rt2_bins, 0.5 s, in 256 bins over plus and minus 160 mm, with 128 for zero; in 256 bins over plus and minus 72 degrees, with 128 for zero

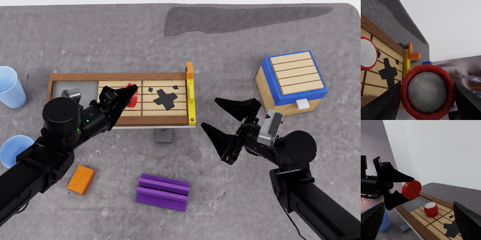R 325 -130 245, 52 84 13, 84 -48 -25, 77. L 391 52 217, 68 -69 -24, -3 -35 93, 56. Camera -13 -14 928, 43 -6 -90, -6 -100 4

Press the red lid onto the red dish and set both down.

0 133 139 134 131 129 136 34 108 75 156 67 151 98 133
